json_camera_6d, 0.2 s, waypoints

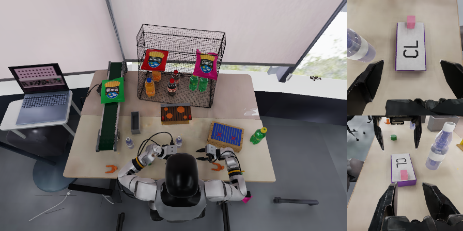R 135 223 1103, -91 15 40, 7 -86 50, 35. L 4 236 1108, 66 35 66, 5 86 -51, 82. Camera 1126, 2 -51 -86
{"right": {"position": [0.135, 0.223, 1.103], "rotation": [-0.419, -0.483, -0.769, 0.072, -0.862, 0.502], "gripper": 0.035}, "left": {"position": [0.004, 0.236, 1.108], "rotation": [0.748, -0.367, -0.553, 0.047, 0.860, -0.508], "gripper": 0.082}}

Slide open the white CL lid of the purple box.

{"right": {"position": [0.130, 0.227, 1.108], "rotation": [-0.417, -0.468, -0.779, 0.027, -0.864, 0.504], "gripper": 0.035}, "left": {"position": [0.004, 0.236, 1.108], "rotation": [0.748, -0.367, -0.553, 0.046, 0.860, -0.508], "gripper": 0.082}}
